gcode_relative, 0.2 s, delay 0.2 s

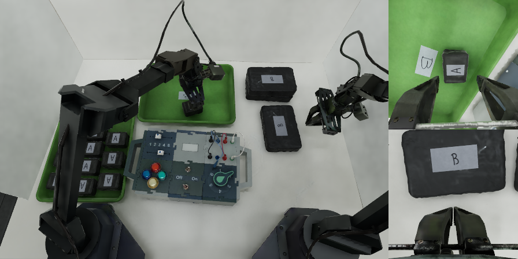R 355 -372 71, 1 22 -98, 100 -7 -1, 0. L 446 30 77, 0 -2 -100, -94 -33 1, 66. Camera -3 0 746, 44 3 -90, 1 -100 -2

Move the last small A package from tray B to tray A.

T2 G91 G1 X1.1 Y-0.4 Z-9.5 A0.0 B0.0 C0.0 S66.6
